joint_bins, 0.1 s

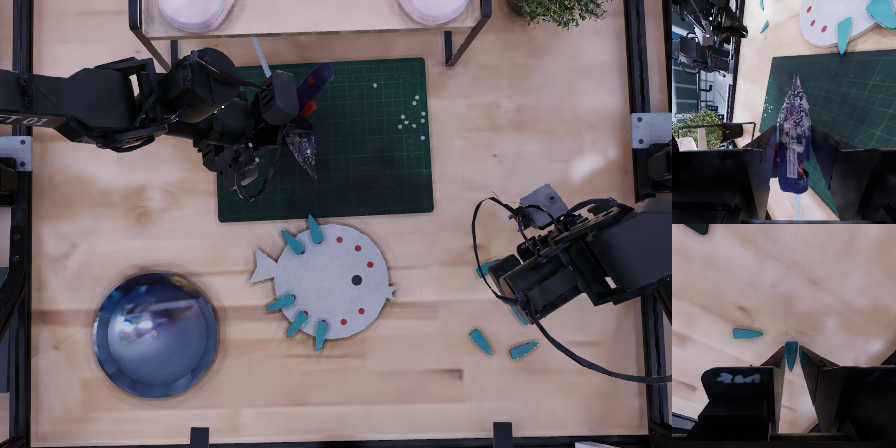R joints 31 84 41 -47 0 92, -110 -274 39, 0 1 -100, 48 -88 -1, 14. L joints 12 97 40 14 11 81, 48 47 75, -4 -75 -66, -27 64 -72, 33. Camera -115 -5 844, 6 0 -100, -2 -100 0

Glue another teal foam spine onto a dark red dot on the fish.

124 137 141 129 135 122 27 128 128 128 128 128 128 0
